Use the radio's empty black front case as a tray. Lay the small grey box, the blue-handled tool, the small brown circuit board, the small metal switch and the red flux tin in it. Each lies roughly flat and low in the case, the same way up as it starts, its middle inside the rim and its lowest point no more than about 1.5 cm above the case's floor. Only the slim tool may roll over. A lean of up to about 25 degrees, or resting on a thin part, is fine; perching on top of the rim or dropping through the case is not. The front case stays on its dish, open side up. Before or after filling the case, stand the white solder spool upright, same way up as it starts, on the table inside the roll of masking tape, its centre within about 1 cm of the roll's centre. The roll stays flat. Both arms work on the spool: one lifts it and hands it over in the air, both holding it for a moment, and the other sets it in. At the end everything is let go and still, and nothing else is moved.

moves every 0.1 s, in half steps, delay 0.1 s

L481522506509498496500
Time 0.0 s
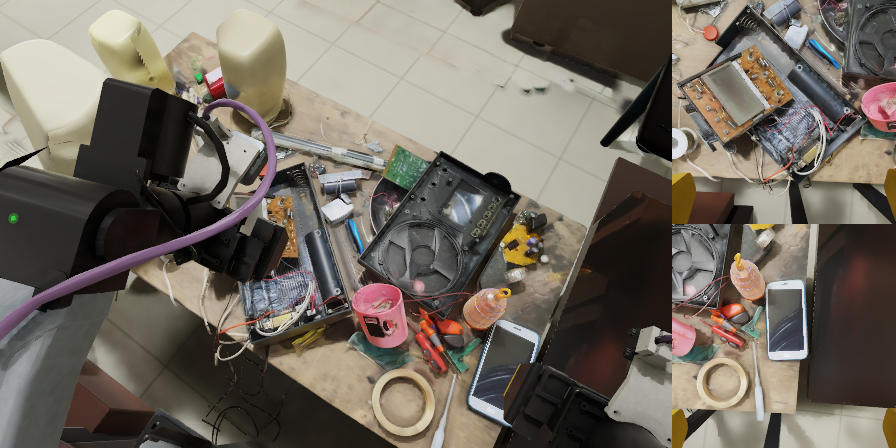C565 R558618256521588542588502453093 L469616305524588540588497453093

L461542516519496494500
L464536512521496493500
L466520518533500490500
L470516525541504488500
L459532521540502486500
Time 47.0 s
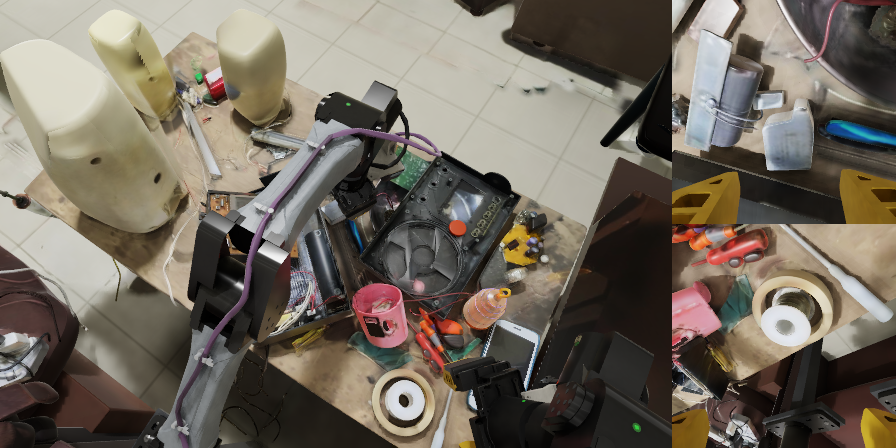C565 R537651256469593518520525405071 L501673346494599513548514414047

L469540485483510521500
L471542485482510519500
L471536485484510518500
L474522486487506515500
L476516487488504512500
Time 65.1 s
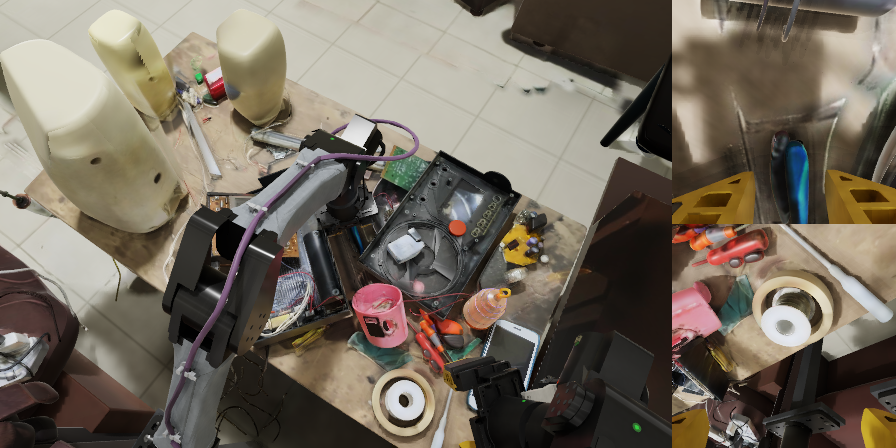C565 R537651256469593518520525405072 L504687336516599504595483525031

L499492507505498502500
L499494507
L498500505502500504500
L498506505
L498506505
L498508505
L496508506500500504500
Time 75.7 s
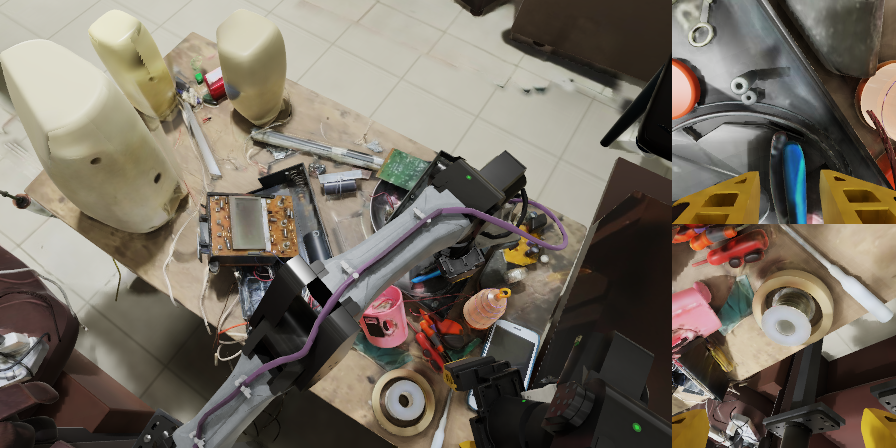C565 R537651256469593518520525405072 L546674315519598499531493405026

L502450504509500491500
L489444529510496489500
L475436557513494485500
L472436565515492484500
L460436577515486484507
L456434577516482486507
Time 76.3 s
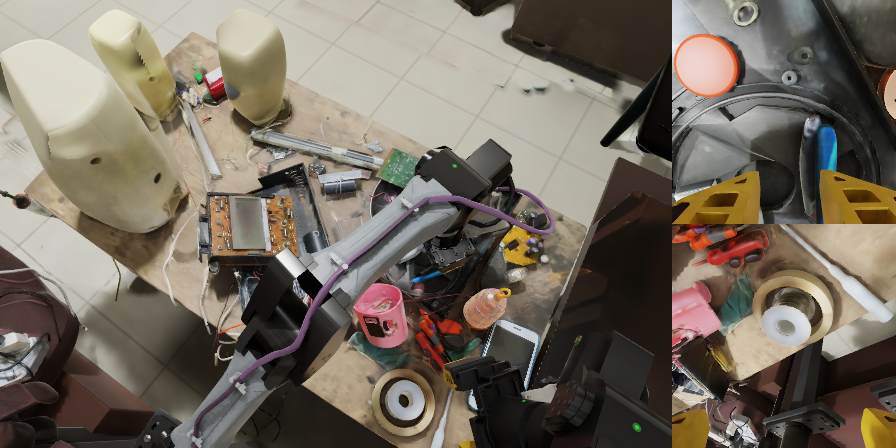C565 R537651256469593518520525405072 L540673321520598500537493408029

L455434575516480486500
L449438576516478486500
L444440576517478488500
L440442576517476488500
L438446572515476489508
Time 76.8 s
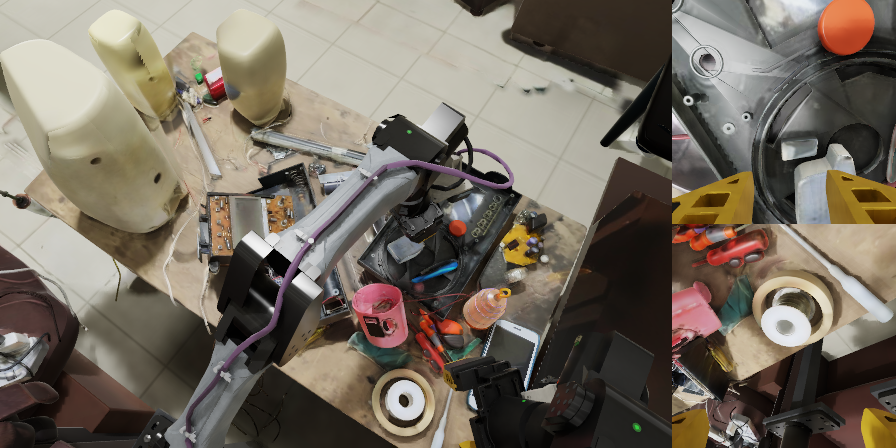C565 R537651256469593518520525405072 L528670334521597506550494414033

L436452571516476491508
L436454571516476491500
L435456569516476491500
L433456570516476493500
L432458568516476493500
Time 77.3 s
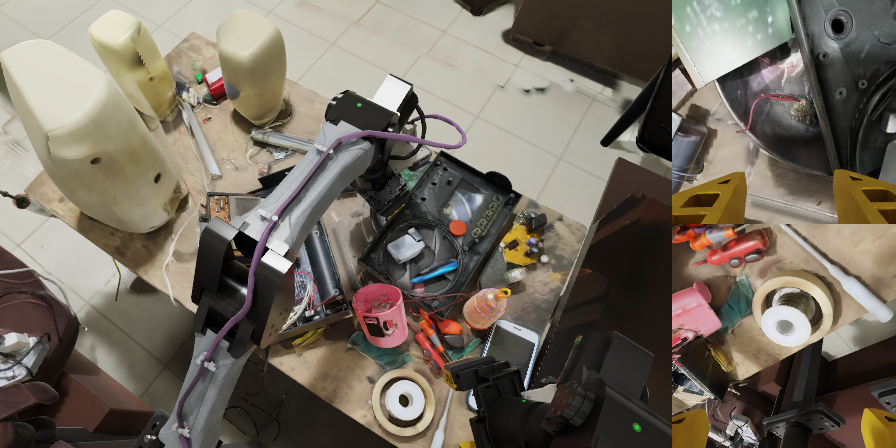C565 R537651256469593518520525405072 L514669345521597510563494423040

L431460571516476493508
L432462573517474494508
L436466573517474494500
L441472577517472494500
L441480584518468496500
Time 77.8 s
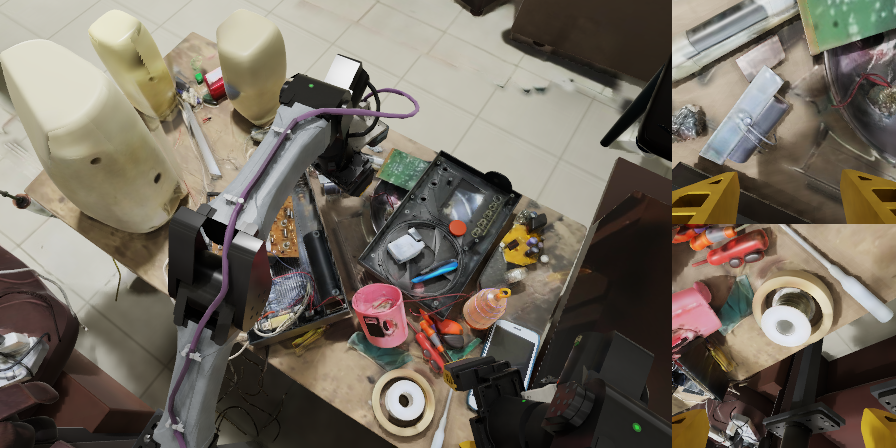C565 R537651256469593518520525405072 L500668355521597515575494434048

L443492583516468497500
L450522573509468500500
L458538563505468502500
L468538556503472503500
L474528549506476504500
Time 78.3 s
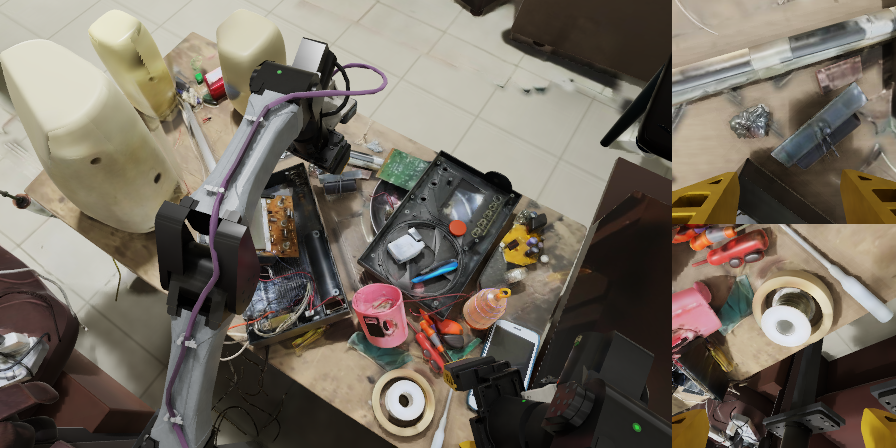C565 R537651256469593518520525405072 L491671364519596520586493449048

L482520543508482503500
L484518533506486504500
L488518532506490504500
L488522532506492504500
L487522530506492504500
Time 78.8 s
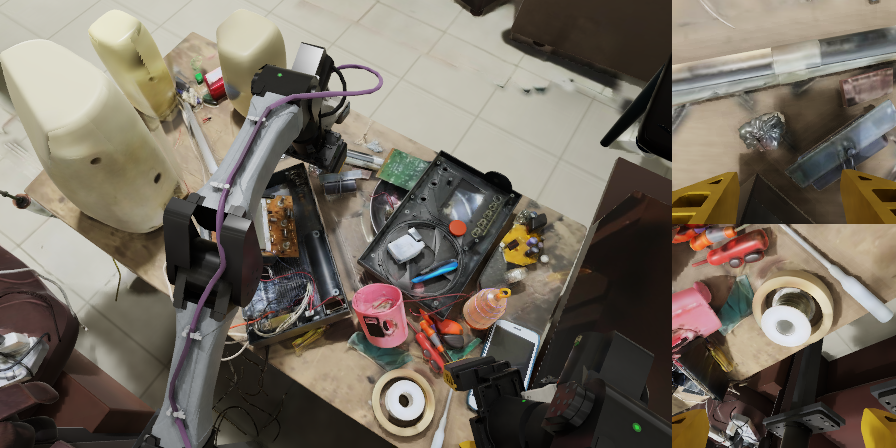C565 R537651256469593518520525405072 L490675365518597519589492455048

L487520530507494506500
L488518532507494506500
L489516529507494506500
L489508529509494505500
L487504525509496505500
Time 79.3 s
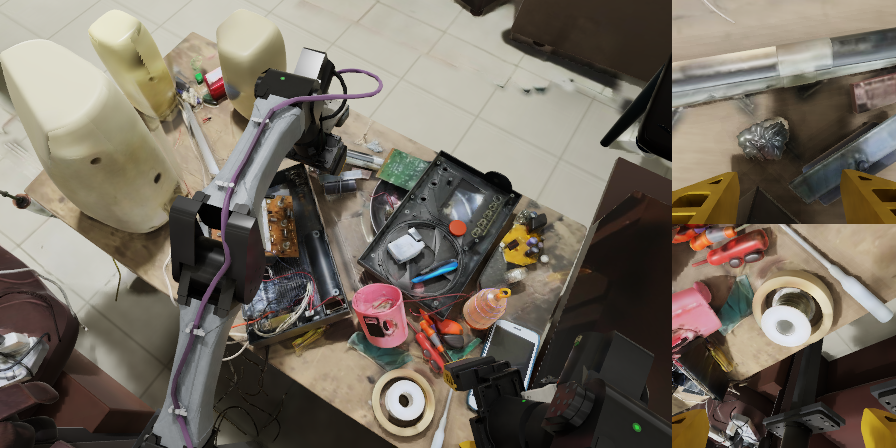C565 R537651256469593518520525405072 L490677366517597518590492457048

L489502525509496505500
L489502525509496505500
L491502524508498503500
L493502519505498502500
L496500511
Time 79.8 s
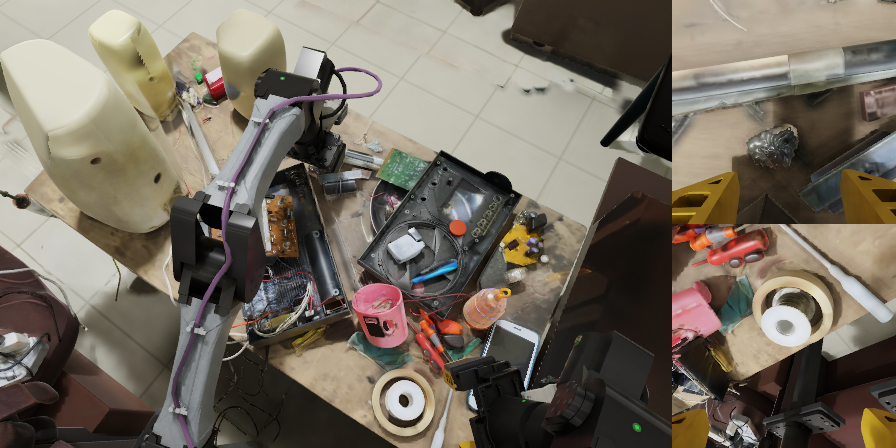C565 R537651256469593518520525405072 L489678369515597521590495458048

L500498504
hold
hold
hold
L501504497
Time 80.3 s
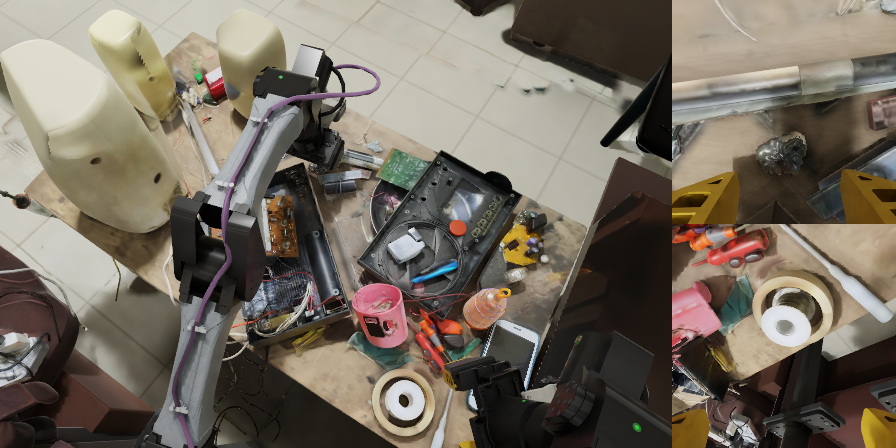C565 R537651256469593518520525405072 L489677370515596522591496458048

L501504497
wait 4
L500502504503498501500
L499504513505496502500
L501506522506494504500
L502510530508494503500
L501516526505494502500
